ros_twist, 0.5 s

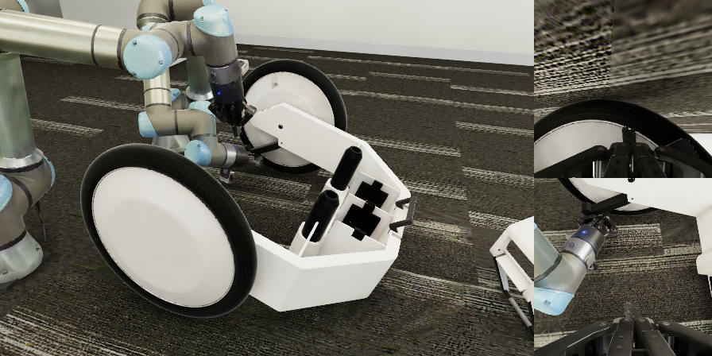R 476 -5 297, 1 34 -94, 100 -5 -1, 0. L 426 290 69, 32 86 -41, -94 35 0, 0. Camera 888 -900 707, -30 82 -49, 94 35 0

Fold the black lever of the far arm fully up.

right_twist: {linear: {x: 0.001, y: 0.006, z: -0.006}, angular: {x: 0.02, y: 0.00, z: 0.02}}
right_gripper: {position: 0.000}
left_twist: {linear: {x: -0.059, y: 0.003, z: 0.123}, angular: {x: 0.19, y: -0.07, z: 0.00}}
left_gripper: {position: 0.000}
